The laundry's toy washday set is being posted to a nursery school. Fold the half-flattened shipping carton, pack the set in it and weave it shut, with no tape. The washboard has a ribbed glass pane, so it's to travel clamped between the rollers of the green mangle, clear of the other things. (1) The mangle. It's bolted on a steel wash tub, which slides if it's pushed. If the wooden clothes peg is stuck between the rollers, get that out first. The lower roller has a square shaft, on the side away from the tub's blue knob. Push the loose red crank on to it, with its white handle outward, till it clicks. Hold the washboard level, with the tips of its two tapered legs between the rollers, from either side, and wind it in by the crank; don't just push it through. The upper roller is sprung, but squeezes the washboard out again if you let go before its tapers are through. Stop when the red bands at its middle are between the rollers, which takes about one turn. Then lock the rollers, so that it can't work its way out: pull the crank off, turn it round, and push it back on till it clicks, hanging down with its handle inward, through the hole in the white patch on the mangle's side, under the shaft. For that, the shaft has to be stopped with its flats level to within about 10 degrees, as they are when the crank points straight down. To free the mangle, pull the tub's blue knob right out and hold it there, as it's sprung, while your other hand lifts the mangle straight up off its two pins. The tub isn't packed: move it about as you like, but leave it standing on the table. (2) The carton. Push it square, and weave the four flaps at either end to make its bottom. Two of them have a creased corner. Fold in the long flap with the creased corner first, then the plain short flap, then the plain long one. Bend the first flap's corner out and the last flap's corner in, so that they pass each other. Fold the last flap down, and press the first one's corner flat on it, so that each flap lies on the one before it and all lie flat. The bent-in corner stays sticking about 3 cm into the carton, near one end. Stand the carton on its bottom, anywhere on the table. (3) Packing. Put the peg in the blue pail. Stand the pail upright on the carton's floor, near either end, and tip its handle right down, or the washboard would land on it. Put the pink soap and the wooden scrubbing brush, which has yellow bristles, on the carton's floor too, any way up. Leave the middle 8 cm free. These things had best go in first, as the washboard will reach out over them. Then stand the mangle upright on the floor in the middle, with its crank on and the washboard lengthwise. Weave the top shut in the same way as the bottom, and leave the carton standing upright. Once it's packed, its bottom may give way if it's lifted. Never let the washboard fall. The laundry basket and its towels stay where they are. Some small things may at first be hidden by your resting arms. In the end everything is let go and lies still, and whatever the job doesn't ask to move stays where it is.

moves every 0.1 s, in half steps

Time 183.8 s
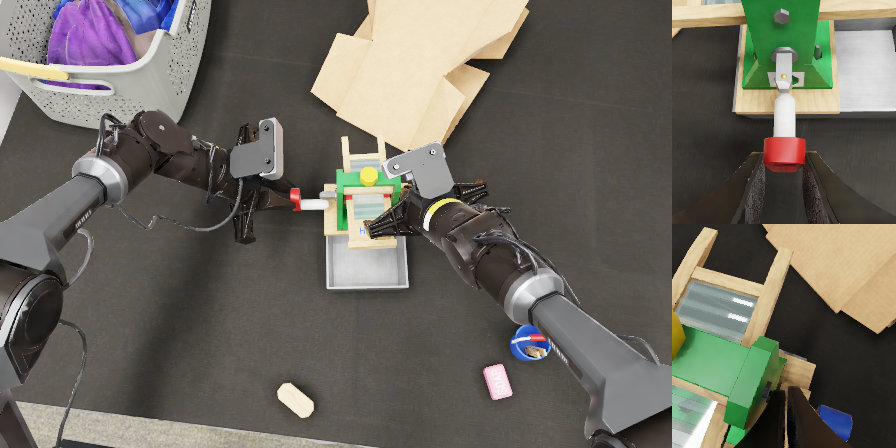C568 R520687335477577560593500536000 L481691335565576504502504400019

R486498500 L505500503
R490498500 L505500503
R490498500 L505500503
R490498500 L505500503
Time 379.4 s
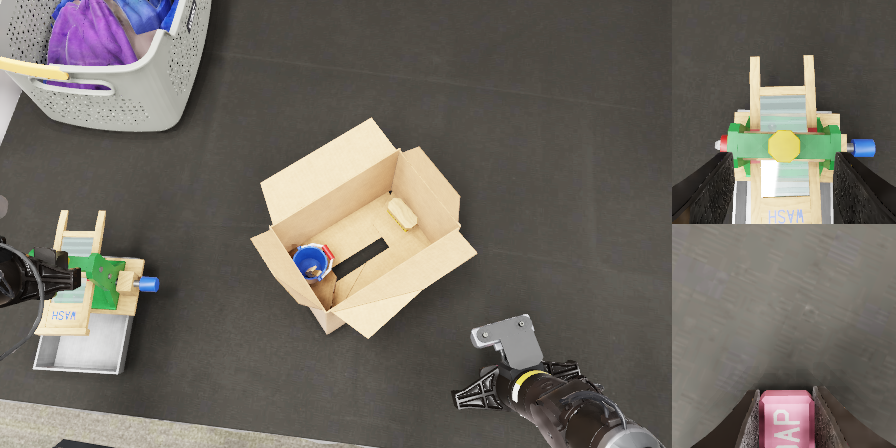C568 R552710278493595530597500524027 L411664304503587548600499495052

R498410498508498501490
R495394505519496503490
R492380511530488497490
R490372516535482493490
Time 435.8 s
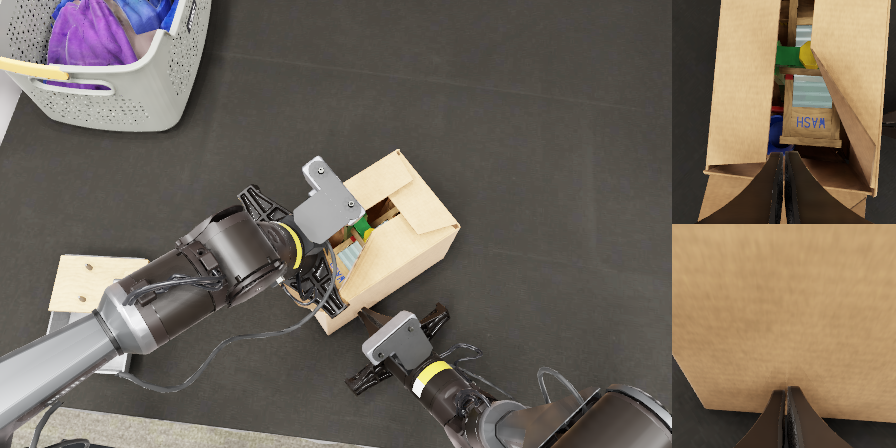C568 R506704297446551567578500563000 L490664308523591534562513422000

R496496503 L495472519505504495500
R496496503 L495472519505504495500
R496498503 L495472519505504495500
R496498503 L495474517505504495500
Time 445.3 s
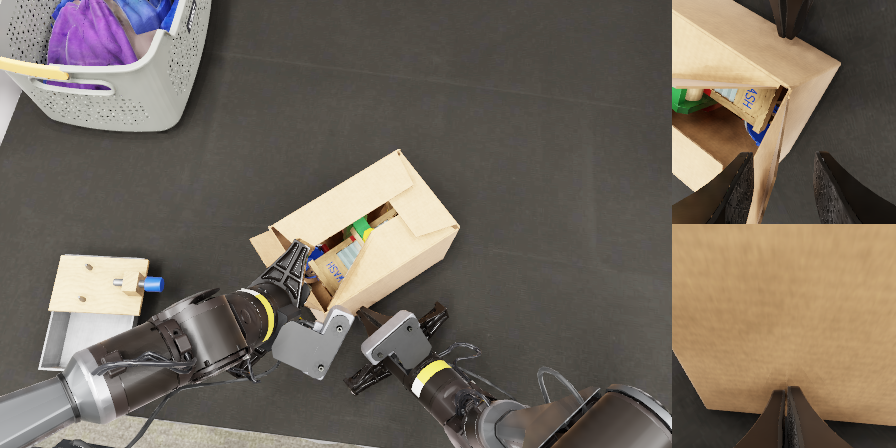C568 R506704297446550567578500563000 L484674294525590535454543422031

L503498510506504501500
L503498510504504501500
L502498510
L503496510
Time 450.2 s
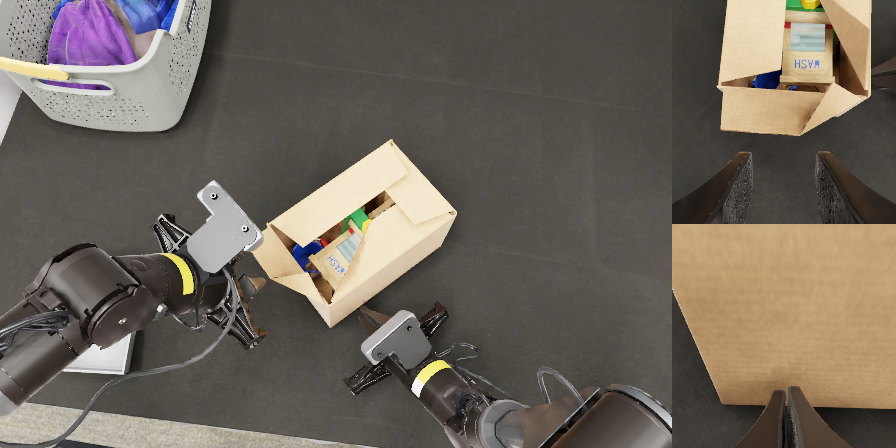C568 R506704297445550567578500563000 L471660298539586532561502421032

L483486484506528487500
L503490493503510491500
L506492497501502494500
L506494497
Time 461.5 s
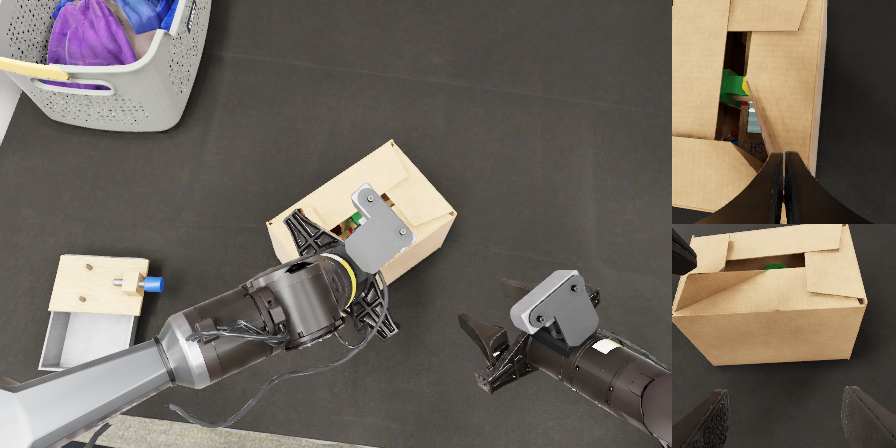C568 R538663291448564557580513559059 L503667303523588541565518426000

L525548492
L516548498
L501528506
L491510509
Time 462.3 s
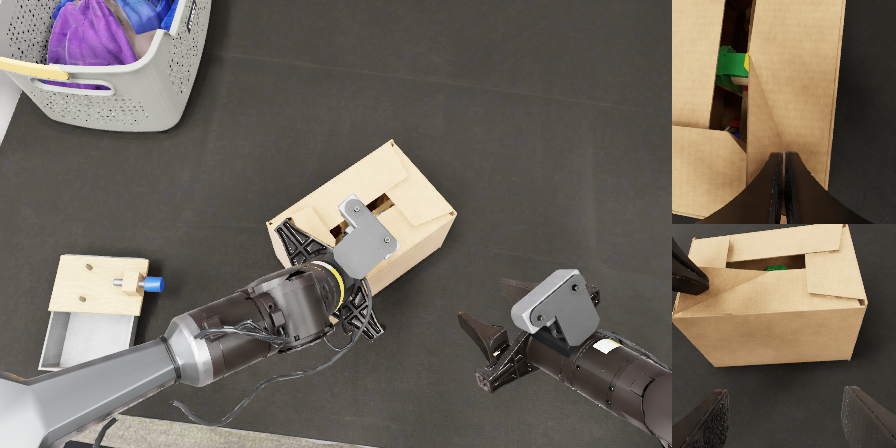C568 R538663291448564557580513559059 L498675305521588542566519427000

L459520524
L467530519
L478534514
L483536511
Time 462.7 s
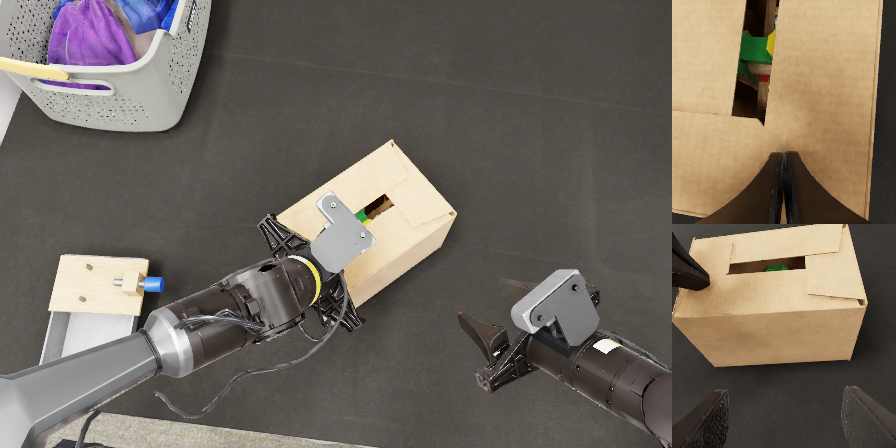C568 R538663291448564557580513559059 L494679308524587542566517427000

L485532508
L483530505
L482528503497498509500
L480528501497498509500
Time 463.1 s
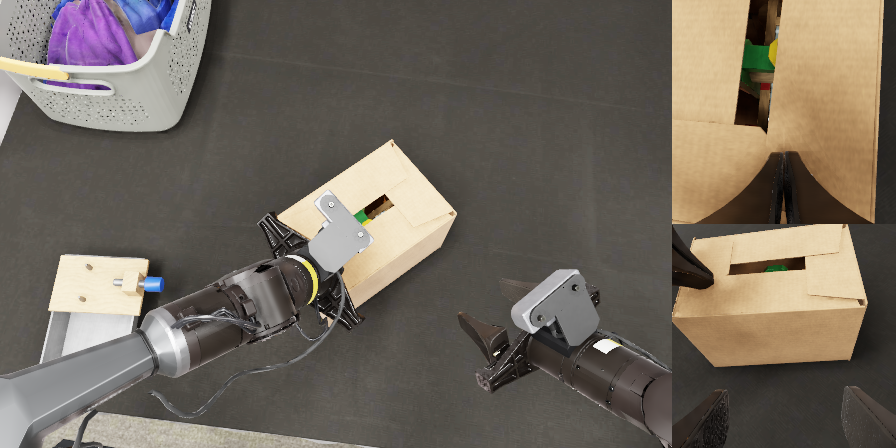C568 R538663291448564557580513559059 L495679309527586544565517426000

L480528501495498509500
L480528501495496509500
L465502497493498509500
L450476491491500507500
L452474491491500507500
L456454489492502503500
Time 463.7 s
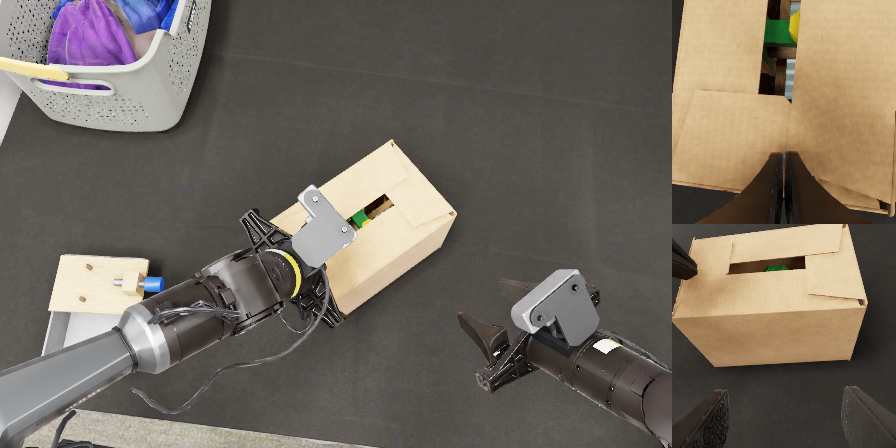C568 R538663291448564557580513559059 L489677308524588540565517426000

L460436490
L462432492495502497500
L458428488497504492514
L451430483498506490510
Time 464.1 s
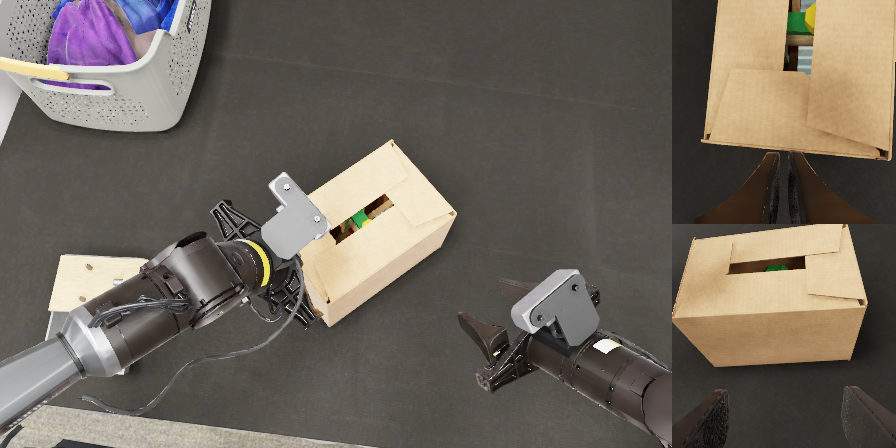C568 R538663291448564557580513559059 L482667306526589538564513424007

L457444484498506490505
L450460475500506484524
L445474468501508480525
L447476468505508477514
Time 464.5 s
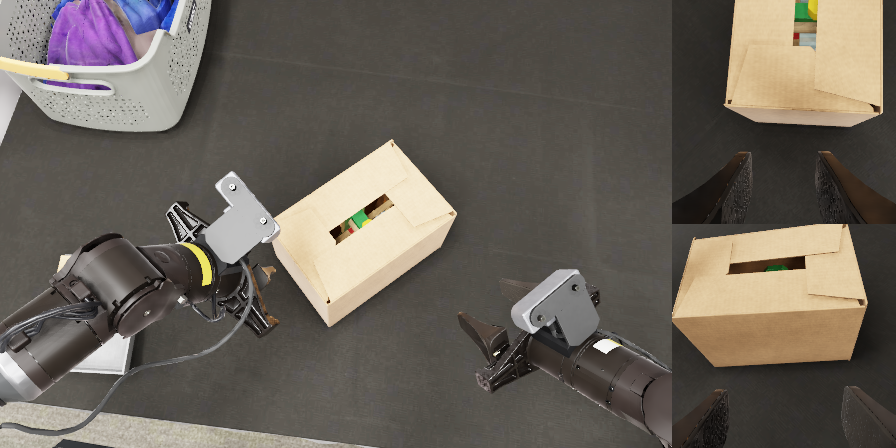C568 R538663291448564557580513559059 L473661302535587536562507422033

L471480482505506483500
L478480487506504485526
L476482489506504485526
L476482489506504485513
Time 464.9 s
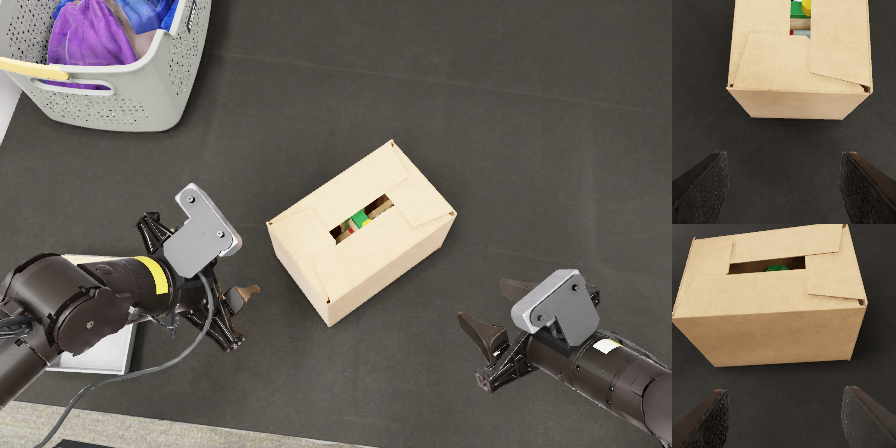C568 R538663291448564557580513559059 L469659299542584536561503421058

L480484491504504487500
L485486492504502489500
L487486492504502489500
L487488492503502491500
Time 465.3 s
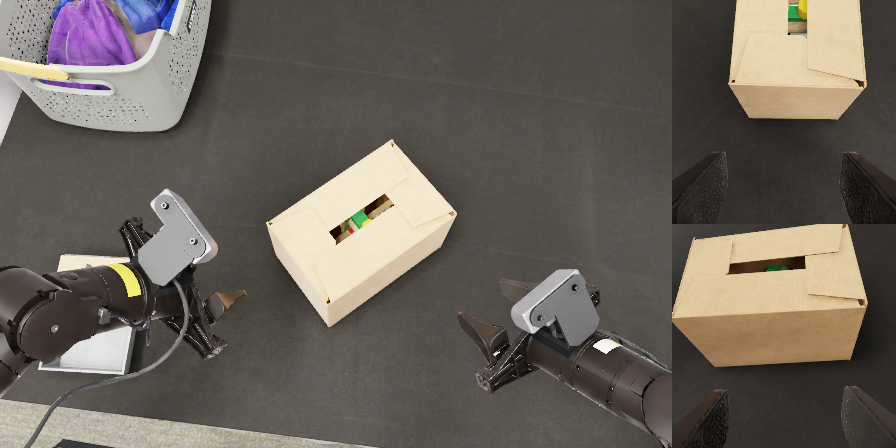C568 R538663291448564557580513559059 L465657297548580536560501420059

L487488492503502491500
L485490492503502491500
L491494491501502494500
L495494495
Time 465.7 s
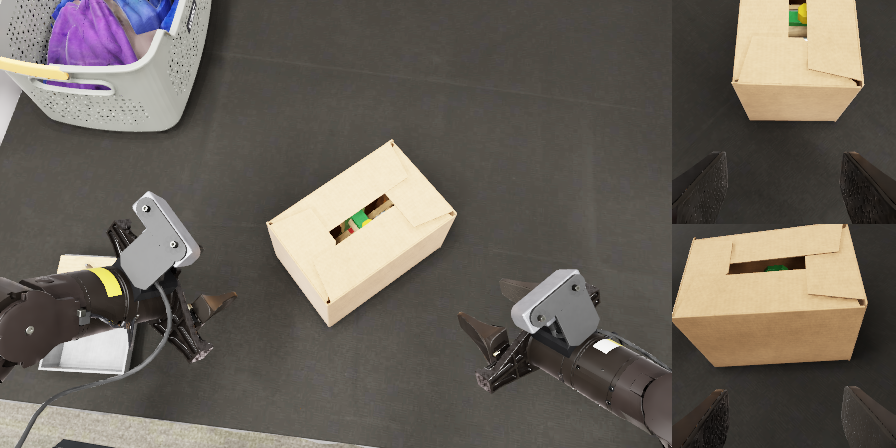C568 R538663291448564557580513559059 L463656296551578537559499420059

L499496496
L499496496
L499496496
L499496496
L499496496
L499496496
L499496496
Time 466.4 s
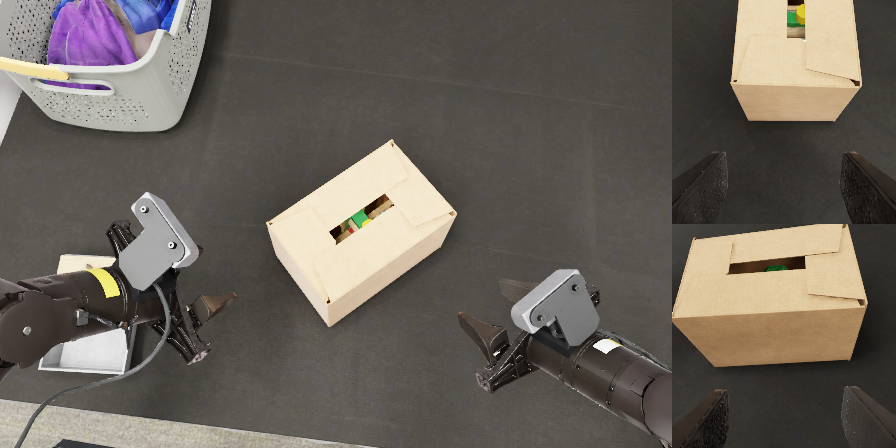C568 R538663291448564557580513559059 L463656296551578537559499419059

hold
hold
hold
hold
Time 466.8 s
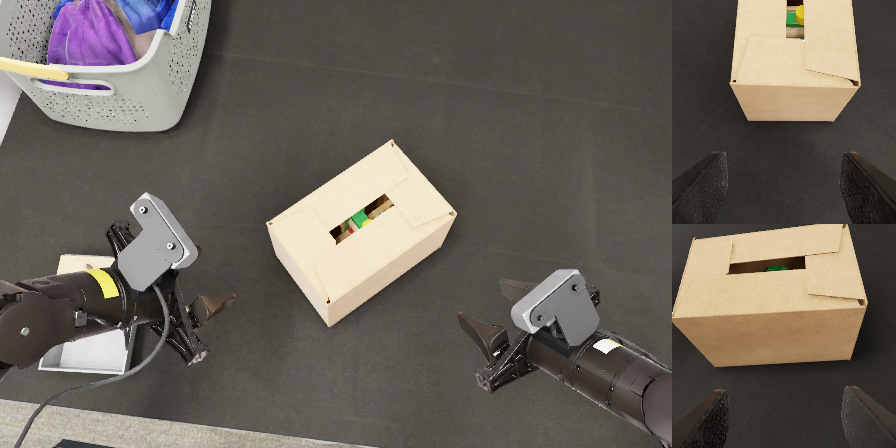C568 R538663291448564557580513559059 L463656296552577537559499419059

hold
hold
hold
hold
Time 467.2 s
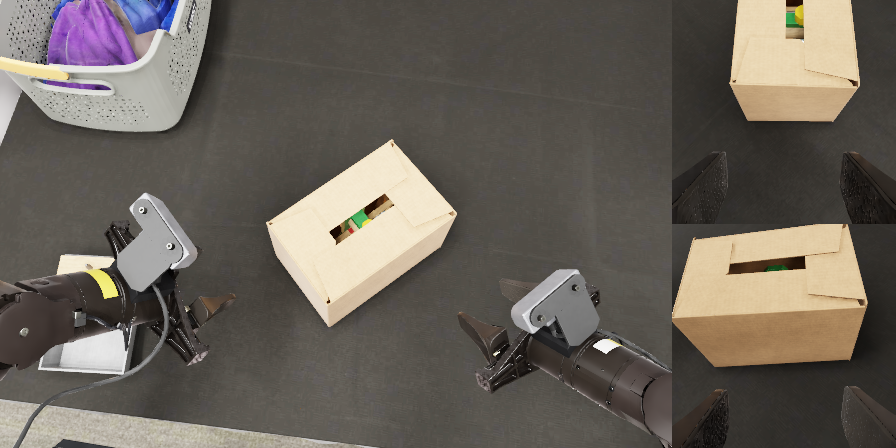C568 R538663291448564557580513559059 L463656296552577537559499419059

hold
hold
hold
hold
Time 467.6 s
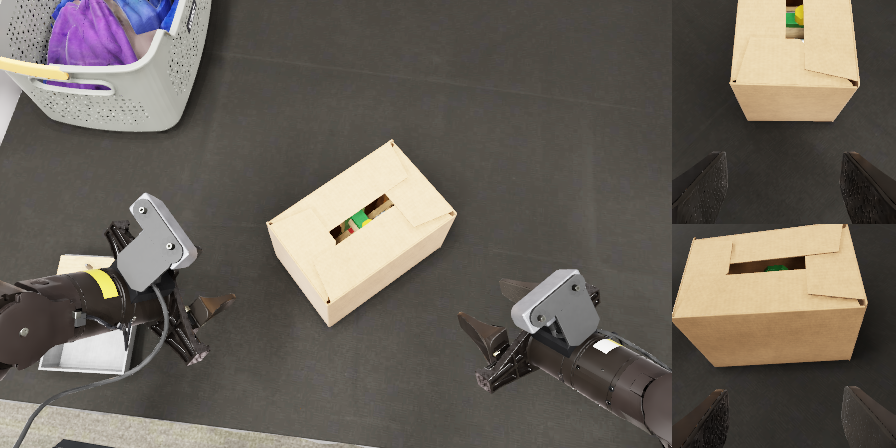C568 R538663291448564557580513559059 L463656296552577537559499419059

done
